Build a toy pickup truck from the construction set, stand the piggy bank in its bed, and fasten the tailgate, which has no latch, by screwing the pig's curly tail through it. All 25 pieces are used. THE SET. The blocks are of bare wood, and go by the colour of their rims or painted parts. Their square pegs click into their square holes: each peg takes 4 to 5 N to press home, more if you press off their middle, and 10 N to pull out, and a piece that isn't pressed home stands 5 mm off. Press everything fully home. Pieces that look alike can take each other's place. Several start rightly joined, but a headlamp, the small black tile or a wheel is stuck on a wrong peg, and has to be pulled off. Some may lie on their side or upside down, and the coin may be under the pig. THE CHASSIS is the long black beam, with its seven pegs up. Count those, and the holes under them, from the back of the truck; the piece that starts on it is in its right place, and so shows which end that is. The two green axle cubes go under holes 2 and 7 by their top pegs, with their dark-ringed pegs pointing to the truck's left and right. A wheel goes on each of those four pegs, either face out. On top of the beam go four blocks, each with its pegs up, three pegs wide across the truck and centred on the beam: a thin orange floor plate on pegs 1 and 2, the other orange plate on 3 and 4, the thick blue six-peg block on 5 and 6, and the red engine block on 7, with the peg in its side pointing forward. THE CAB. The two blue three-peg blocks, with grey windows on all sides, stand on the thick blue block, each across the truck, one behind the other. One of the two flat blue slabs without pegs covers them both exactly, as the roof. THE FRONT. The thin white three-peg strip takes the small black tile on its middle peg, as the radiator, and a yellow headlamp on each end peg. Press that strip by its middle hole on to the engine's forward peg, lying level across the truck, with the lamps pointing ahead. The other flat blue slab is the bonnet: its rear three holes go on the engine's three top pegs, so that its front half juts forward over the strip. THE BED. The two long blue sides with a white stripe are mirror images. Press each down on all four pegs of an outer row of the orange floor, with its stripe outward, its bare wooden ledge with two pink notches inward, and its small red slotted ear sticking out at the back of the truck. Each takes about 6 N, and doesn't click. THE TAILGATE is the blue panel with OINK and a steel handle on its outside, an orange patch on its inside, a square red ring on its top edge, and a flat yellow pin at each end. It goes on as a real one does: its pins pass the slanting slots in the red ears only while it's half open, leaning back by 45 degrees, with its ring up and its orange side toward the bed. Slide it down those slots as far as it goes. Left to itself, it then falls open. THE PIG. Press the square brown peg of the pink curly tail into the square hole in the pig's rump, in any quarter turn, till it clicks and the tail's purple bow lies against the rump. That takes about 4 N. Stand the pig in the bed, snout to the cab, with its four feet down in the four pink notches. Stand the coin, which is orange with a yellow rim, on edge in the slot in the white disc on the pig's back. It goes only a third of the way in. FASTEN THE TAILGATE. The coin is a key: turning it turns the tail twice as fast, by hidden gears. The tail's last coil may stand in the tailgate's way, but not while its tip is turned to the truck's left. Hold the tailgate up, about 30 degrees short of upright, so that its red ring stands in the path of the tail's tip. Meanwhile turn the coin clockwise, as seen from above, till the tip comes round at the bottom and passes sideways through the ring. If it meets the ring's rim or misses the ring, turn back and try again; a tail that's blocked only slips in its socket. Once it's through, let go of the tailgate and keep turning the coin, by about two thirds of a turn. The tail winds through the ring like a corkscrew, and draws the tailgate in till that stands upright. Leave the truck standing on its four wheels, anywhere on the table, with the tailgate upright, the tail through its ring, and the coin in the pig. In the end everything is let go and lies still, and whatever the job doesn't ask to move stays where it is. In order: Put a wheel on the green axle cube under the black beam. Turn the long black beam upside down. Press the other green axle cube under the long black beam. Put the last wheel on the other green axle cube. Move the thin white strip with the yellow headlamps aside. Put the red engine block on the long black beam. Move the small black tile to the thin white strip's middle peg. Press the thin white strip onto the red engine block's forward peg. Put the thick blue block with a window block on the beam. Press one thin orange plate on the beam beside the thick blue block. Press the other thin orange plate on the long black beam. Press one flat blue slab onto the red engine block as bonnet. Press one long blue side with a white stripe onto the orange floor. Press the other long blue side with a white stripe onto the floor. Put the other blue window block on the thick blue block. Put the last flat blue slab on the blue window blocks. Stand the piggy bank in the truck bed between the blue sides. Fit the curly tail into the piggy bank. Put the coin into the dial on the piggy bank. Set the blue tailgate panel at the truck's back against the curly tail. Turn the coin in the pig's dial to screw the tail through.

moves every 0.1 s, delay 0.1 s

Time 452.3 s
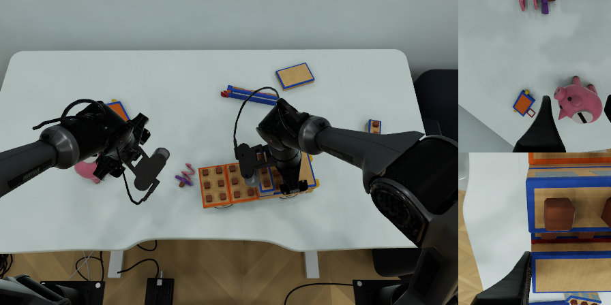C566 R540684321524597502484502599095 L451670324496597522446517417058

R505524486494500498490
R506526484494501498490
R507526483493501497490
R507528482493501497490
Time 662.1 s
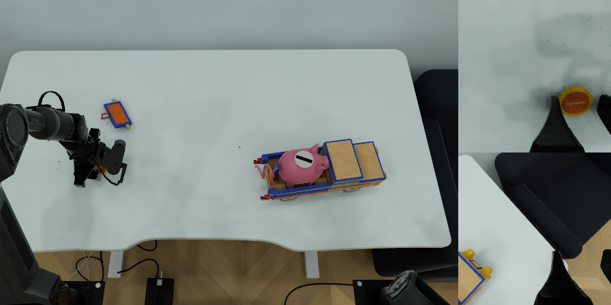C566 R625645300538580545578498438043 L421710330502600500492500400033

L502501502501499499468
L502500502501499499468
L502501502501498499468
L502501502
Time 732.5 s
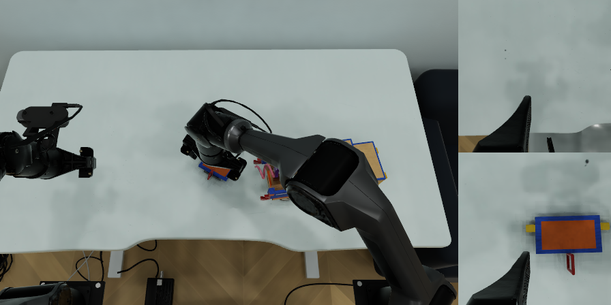C566 R493697328502600506588501452099 L426662315498593537600501503094

hold
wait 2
R501508501
R501515502
R500519503500500501500
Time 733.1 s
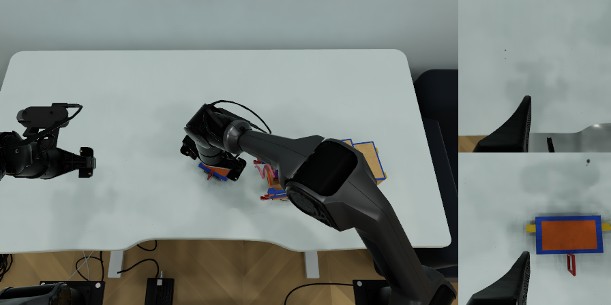C566 R493699328502600506588501452099 L426662315498593537600501503094

R500519503
R500516503
R501510502
R501508501
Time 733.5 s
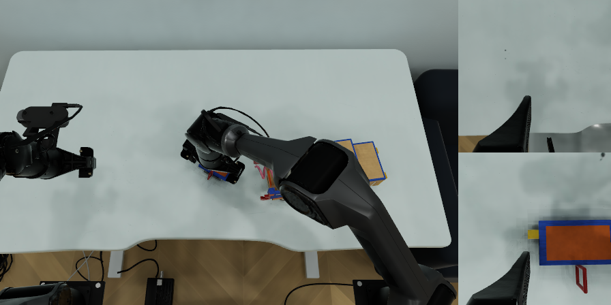C566 R493704328501600506588502453099 L426662315498593537600501503094

R501508502
R501509502
R501510502
R500509503
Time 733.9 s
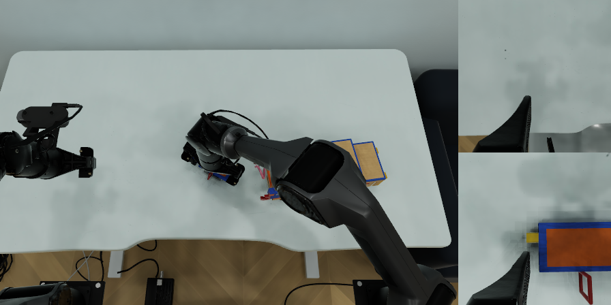C566 R493707328501600505588501453099 L426662315498593537600501503094

R500506503
R500503503
R501500503
R501500503
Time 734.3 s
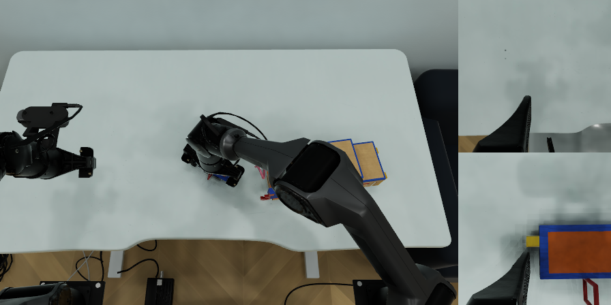C566 R493709328501600505588502453099 L426662315498593537600501503094

R501500503
R501500503
R501500503
R501500503
R501500502
R501500502
R501500501
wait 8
R501500500499500500460
R501500500499500500460
R501500500499499500460
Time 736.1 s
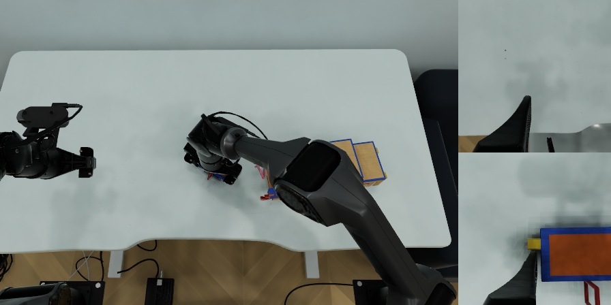C566 R493709329501600506588502452081 L426662315498593538600501503094

R500500499500500501460
R499500499500500501460
R499500499499500500460
hold
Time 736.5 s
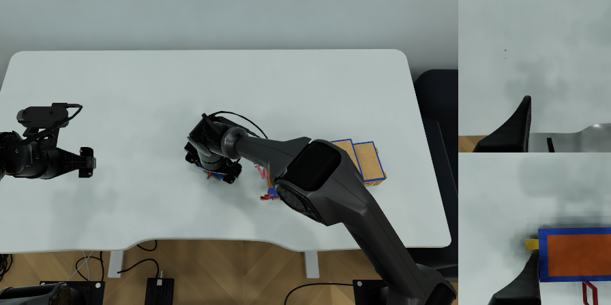C566 R493709329501600506588502452081 L426662315498593538600501503094

hold
hold
hold
hold
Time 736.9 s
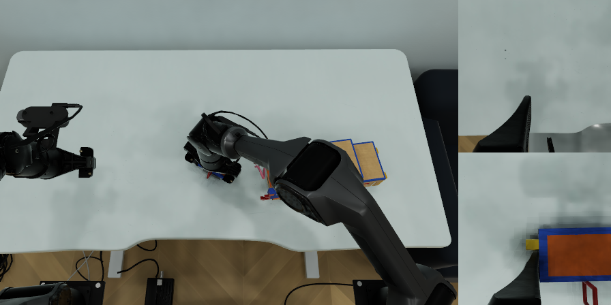C566 R493709329500600506588503452081 L426662315498593538600501503094

hold
hold
hold
hold
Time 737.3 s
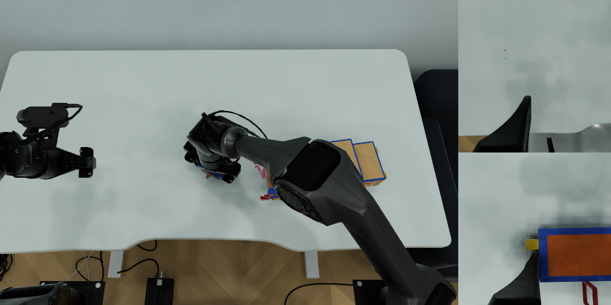C566 R492708329500600506588503452081 L426662315498593538600501503094

hold
hold
R501485499 L501499506505504504465
R501470499 L502498513510507508465
R500471499 L501498513509507507479
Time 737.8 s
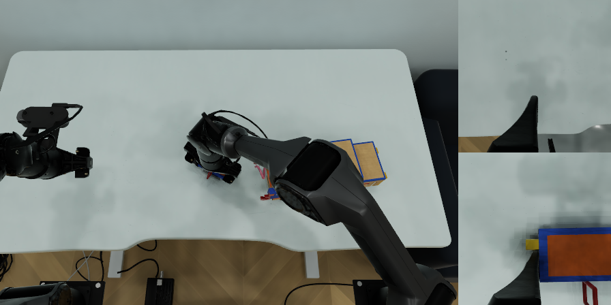C566 R493706329501600504588501452081 L425662316496591541600504500063

R499464500500501502490 L504496514509507506500
R498460499500502503490 L507495513509507506500
R499455498500503503490 L509495513510508506500
R500453494499505505490 L511494514511509505500
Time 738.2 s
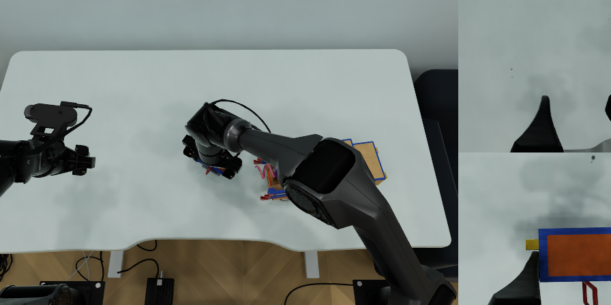C566 R492695328499600504587502451081 L426662320493586550599512493060

R501453491498508507490 L514494514511510504500
R502455488497509508490 L516493514511510503500
R504458483495511509490 L519493513511511502500
R504459479494512511490 L523492512511513502500
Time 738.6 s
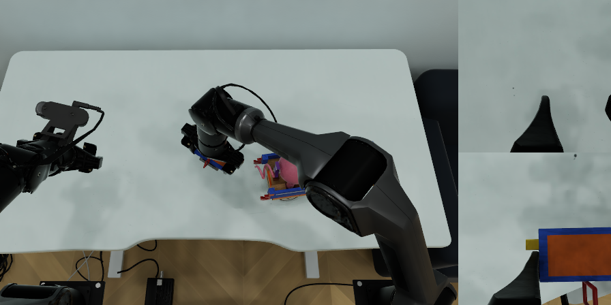C566 R492680325492600501583508444081 L430660324495580560597518483060

R504466481495512510490 L521493510510512501500
R504467478494513511490 L527492509510513500500
R504467476493515513490 L532491508511515499500
R503476483495512510490 L526493506508512499500
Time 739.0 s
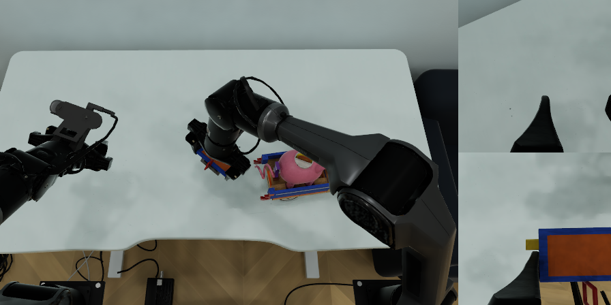C566 R495669317481598495574511434081 L437658327504573568593522472060

R502477483495513511490 L529493503508513498500
R502477480494515512490 L534493501508515497500
R504477476493517514490 L542492497509518496500
R504478476493519515490 L546492494509520496500
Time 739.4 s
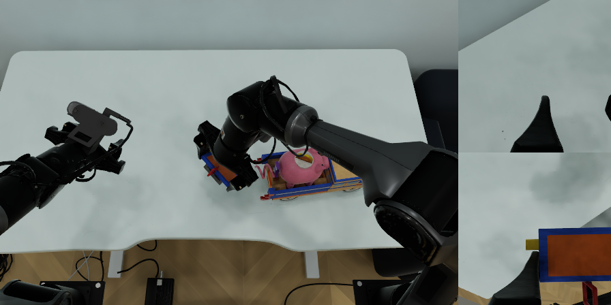C566 R496663311471595491564513425081 L445657328515567572589523461060

R505484478493519515490 L547493490508521495500
R505489480493520514490 L547494486507522495500
R503493489495515510490 L532495490504515496500
R505503491496515509490 L532496486503515495500
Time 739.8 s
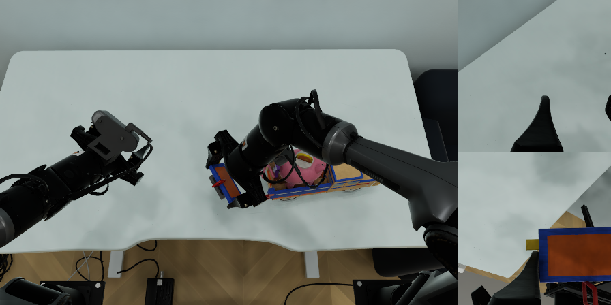C566 R499658303455589489546512412081 L460655324535560572578523442060

R509512491497517508490 L535497482502516495500
R508512493498514506490 L529498485502513495500
R504505498500508504490 L531498482501515495500
R500499503502504503490 L533498478501516495500
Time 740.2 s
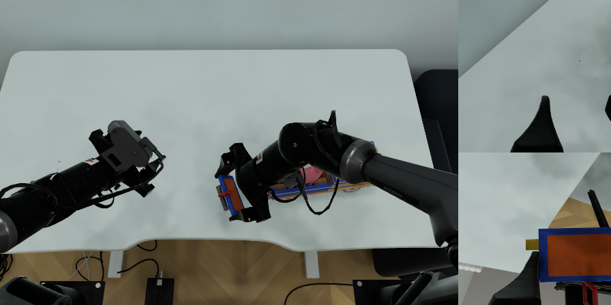C566 R501662300449586491533510406081 L468655320548556567570521432060

R499497505502502502490 L528499480500514496500
R500498504 L528500476499515495500
R500498503 L530501473498516494500
R500498503 L526501476498514495500
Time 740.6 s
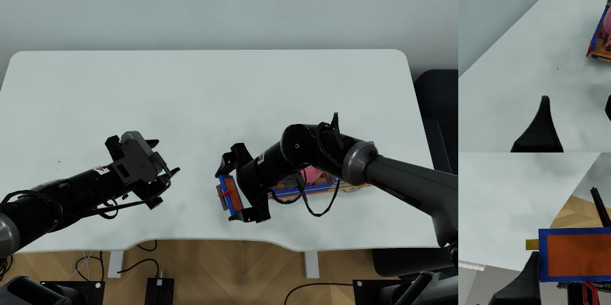C566 R501661300448585492532511406081 L477654313561554558558519421060

R500498503 L526502473498514496500
R500498503 L525503473497513496500
R500498503 L524504473497514496500
R500498503 L516504481497509497500
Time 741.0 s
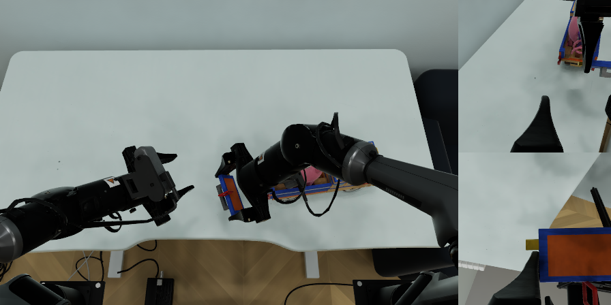C566 R501661300448585492532511406081 L484654305572551548547516413060

R500498503 L514505484497508498500
R500499502 L514506486497507499500
L514506486497507499500
L513506488498506499500
